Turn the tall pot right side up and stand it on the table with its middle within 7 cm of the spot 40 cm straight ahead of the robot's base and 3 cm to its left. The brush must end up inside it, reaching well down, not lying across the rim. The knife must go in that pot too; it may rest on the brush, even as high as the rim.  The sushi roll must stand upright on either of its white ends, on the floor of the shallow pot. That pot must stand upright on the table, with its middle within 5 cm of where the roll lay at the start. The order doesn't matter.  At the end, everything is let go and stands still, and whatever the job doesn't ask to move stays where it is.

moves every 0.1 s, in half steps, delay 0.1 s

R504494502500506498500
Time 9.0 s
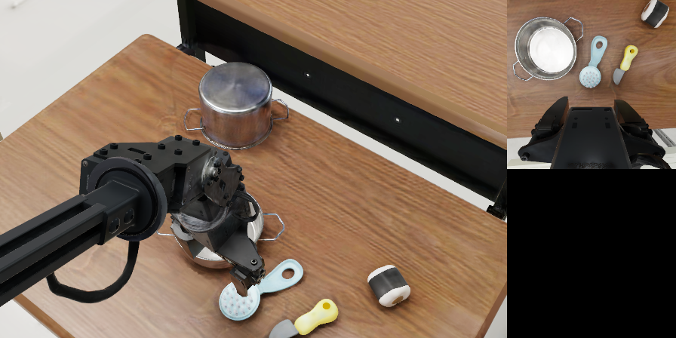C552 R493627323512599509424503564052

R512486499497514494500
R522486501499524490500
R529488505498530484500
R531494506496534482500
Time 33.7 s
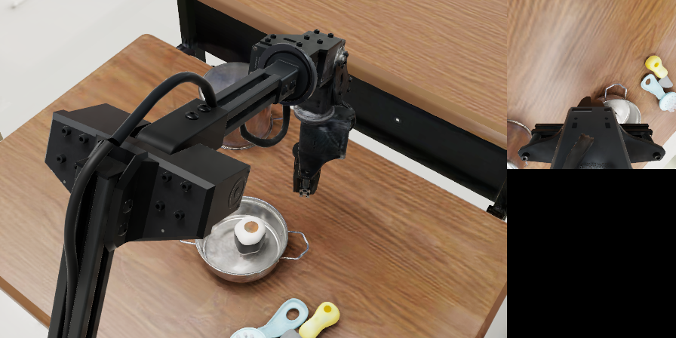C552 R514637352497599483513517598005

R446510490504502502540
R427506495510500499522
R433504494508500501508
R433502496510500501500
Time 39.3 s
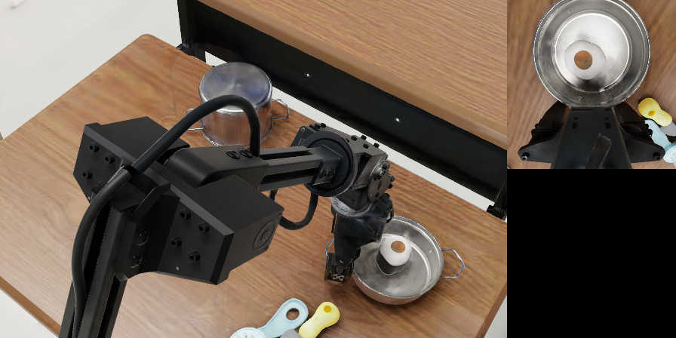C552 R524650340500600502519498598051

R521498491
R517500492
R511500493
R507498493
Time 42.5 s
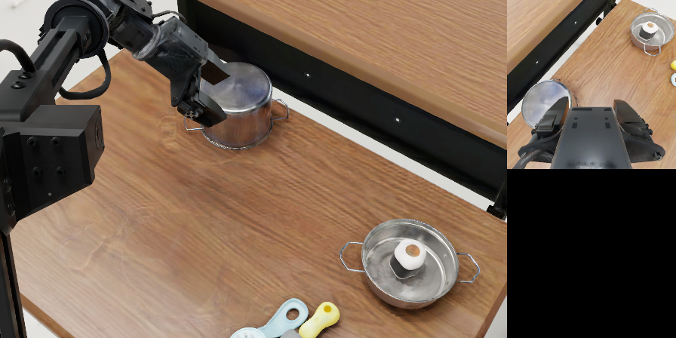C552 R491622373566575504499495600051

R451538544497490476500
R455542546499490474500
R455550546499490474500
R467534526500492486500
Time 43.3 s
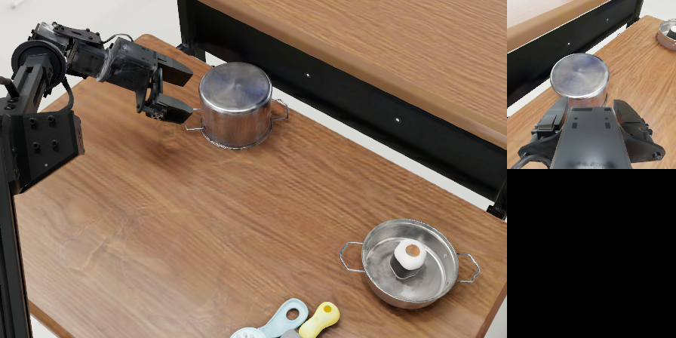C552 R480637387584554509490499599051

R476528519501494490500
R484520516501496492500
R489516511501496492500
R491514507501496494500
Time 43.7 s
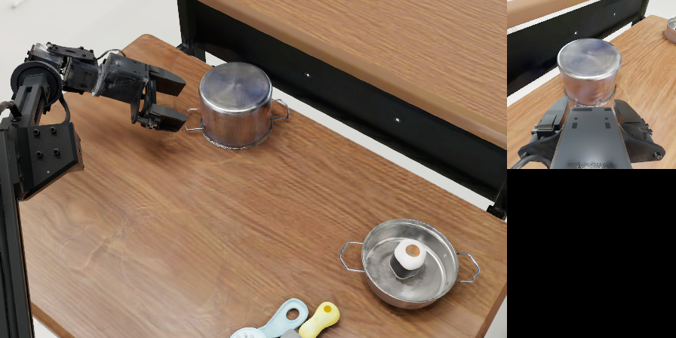C552 R478643390587549510489500599051

R493512507502496496500
R491508509502496496500
R491510509502496496500
R491510509501496494500
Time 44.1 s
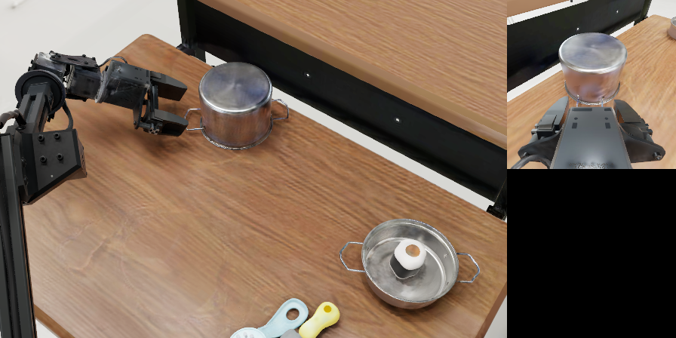C552 R478646390587547510488501599051

R491506505502496496500
R490502503
R490496503
R490496503
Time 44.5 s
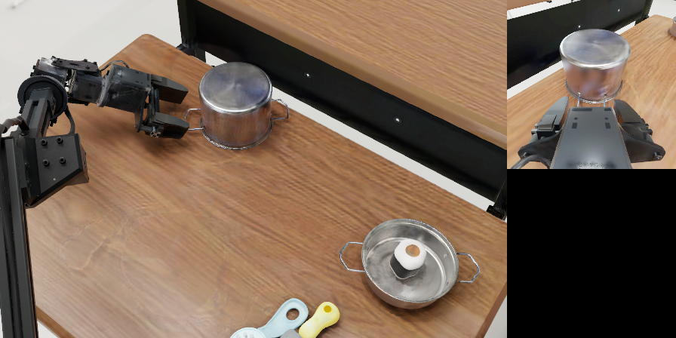C552 R479648391588546510488501599051

R490496503
R490496503
R490496503
R494498503
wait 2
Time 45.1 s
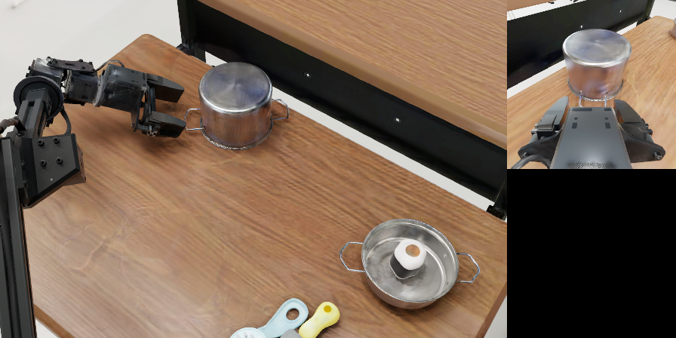C552 R477648391588545512486501599051

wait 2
R510506503
R519508506
R525510503
R518512502502500500500
R520508502
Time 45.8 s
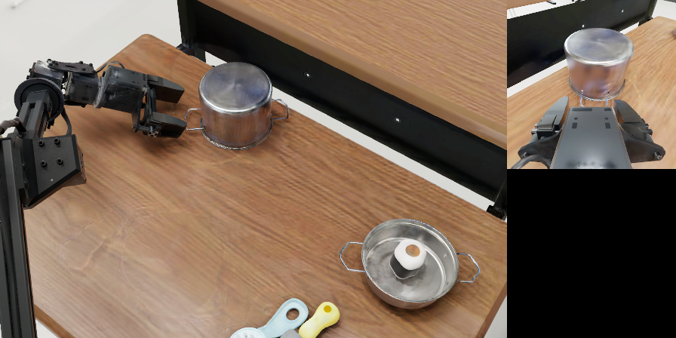C552 R478648392589545513485501599051

R524508501
R524510501
R524510501
R520510500
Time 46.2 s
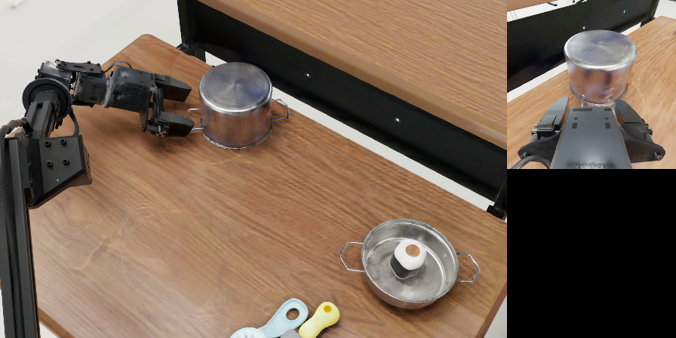C552 R480649393589544514485500599051

R518508500
R516504500500502500469
R512504499500502500469
R512504499500502500482
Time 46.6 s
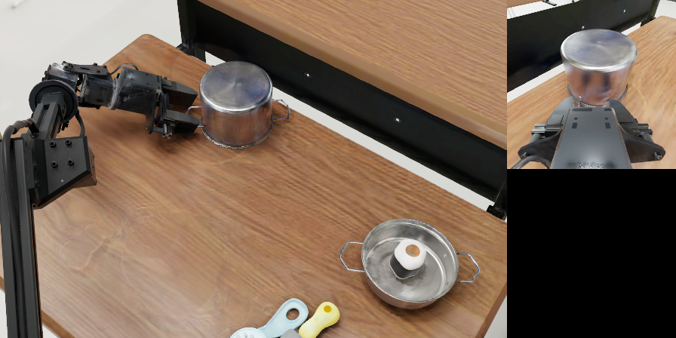C552 R482650393589544513485500599038

R510506499500502500484
R510504501500502500484
R510504499500502500484
R508506497
R508504499
R506502499
R504504500
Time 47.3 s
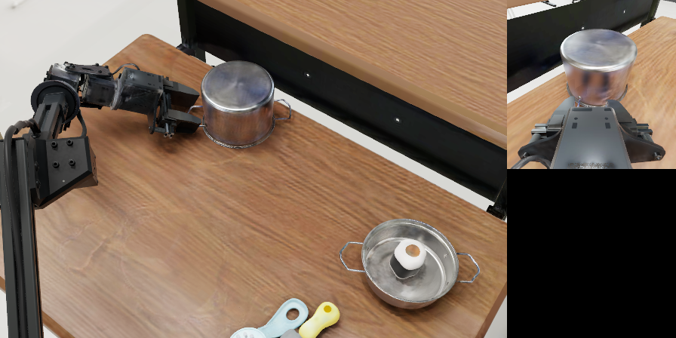C552 R482650393589544513485500599036

hold
hold
R500502498498500500514
R500502500498500500510
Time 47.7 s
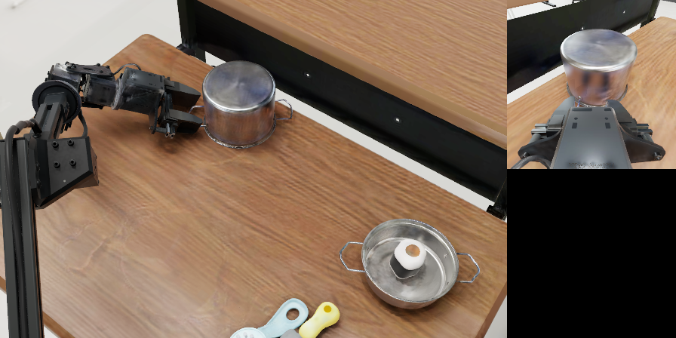C552 R483650393589544513486500599036

R500504500500500500507
R496496502
R496496500
R496496500
R493492495502498498500
R490492487501498494500
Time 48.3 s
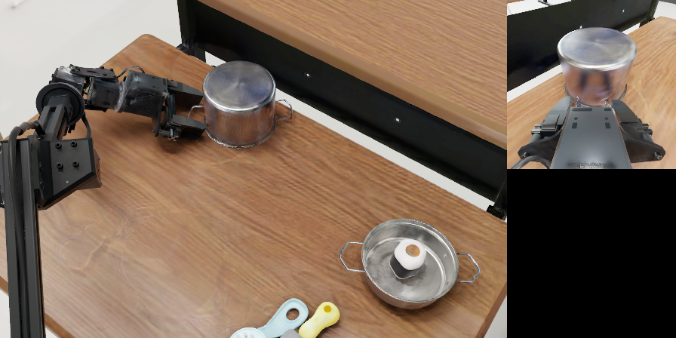C552 R484651392589544512486500599046

R492496483499498492500
R492496485499498492500
R492498485499498492500
R492496485501498492500
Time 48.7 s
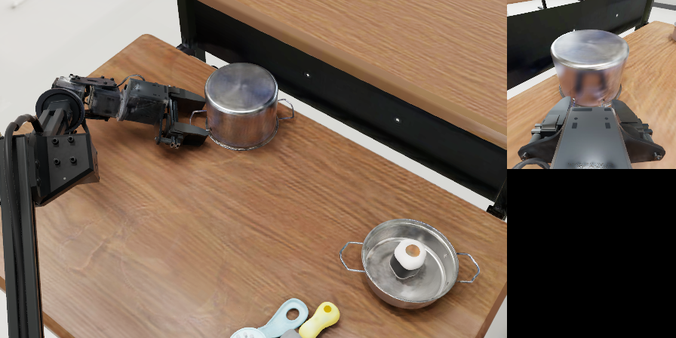C552 R485651389591539512487500599046

R494498483499500492500
R492498485499500492500
R493498493
R491498495
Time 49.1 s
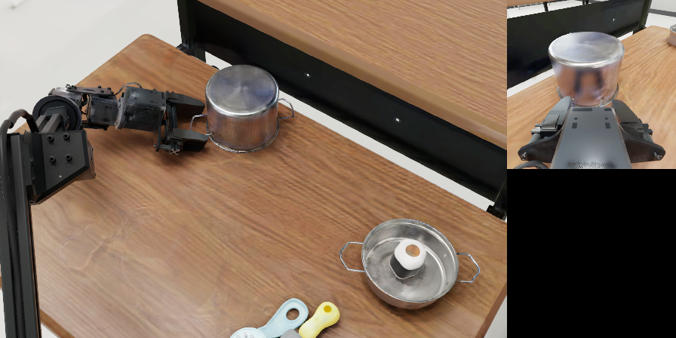C552 R485651388592536513486500599046

R491498495
R494498497
R494500497
R493498495
R494496497
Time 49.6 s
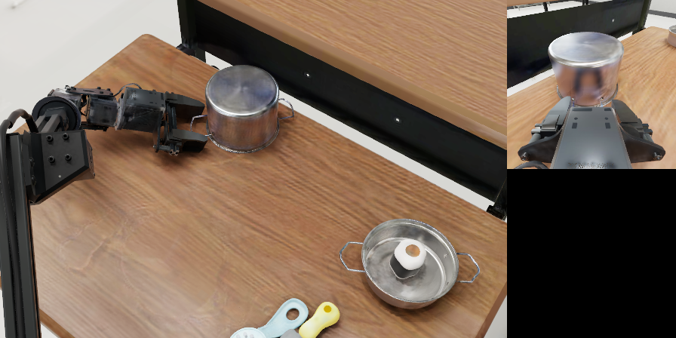C552 R484651387593535513486500599046

R494500499
hold
hold
hold
